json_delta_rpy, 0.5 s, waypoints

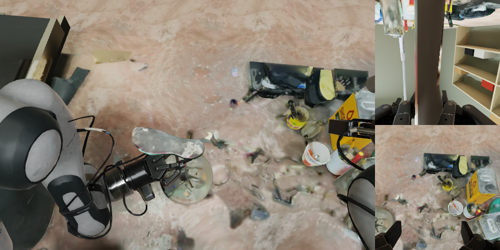R 356 -358 528, 50 0 -87, 2 -100 1, 89. L 355 -2 286, 46 -88 10, 89 46 -4, 38. Camera 73 -29 1084, 42 3 -91, 7 -100 0

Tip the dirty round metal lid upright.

{"right": {"position": {"x": 0.2, "y": 13.8, "z": -2.4}, "rotation": {"roll": -0.5, "pitch": 0.5, "yaw": 1.8}}, "left": {"position": {"x": -0.3, "y": 0.2, "z": -2.2}, "rotation": {"roll": -0.2, "pitch": 0.0, "yaw": 0.0}, "grip": 0.88}}
